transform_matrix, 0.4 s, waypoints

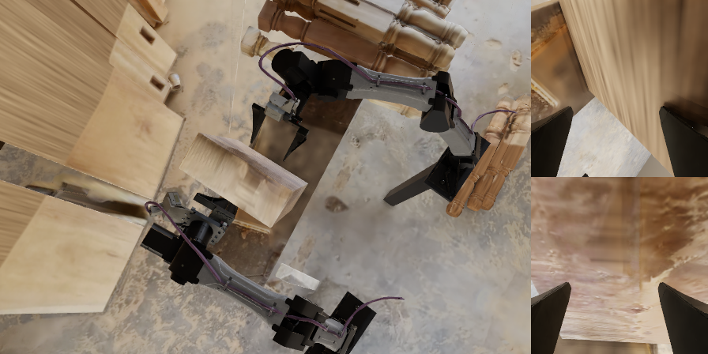R 431 59 268, -12 97 -20, 99 12 0, 87. L 427 236 217, 27 -77 -58, -10 -62 78, 86. Camera 271 290 1239, 12 -17 -98, -80 -60 0
right matrix: -0.024 0.993 -0.119 0.431 0.202 0.121 0.972 0.059 0.979 -0.001 -0.204 0.268; gripper: 0.087
left matrix: 0.959 -0.097 0.268 0.427 0.153 -0.619 -0.771 0.236 0.240 0.780 -0.578 0.217; gripper: 0.086

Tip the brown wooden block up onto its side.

right matrix: -0.002 0.998 -0.069 0.442 0.227 0.067 0.972 0.064 0.974 -0.014 -0.227 0.263
left matrix: 0.979 -0.073 0.188 0.433 0.114 -0.571 -0.813 0.202 0.167 0.818 -0.551 0.200; gripper: 0.087
